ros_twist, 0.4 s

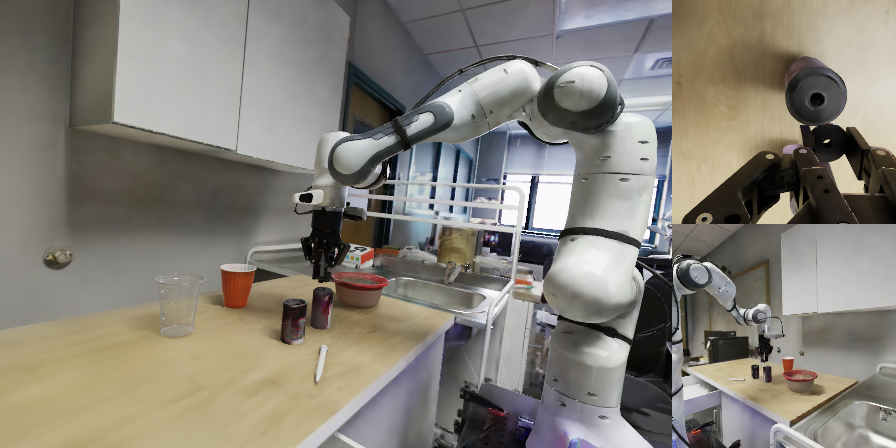R 536 85 285, 0 1 -100, -100 1 0, 30. Camera 85 741 464, 54 -84 -6, -83 -54 9

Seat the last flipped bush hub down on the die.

twist: {linear: {x: -0.001, y: 0.000, z: 0.001}, angular: {x: 0.00, y: -0.01, z: 0.00}}
gripper: {position: 0.000}
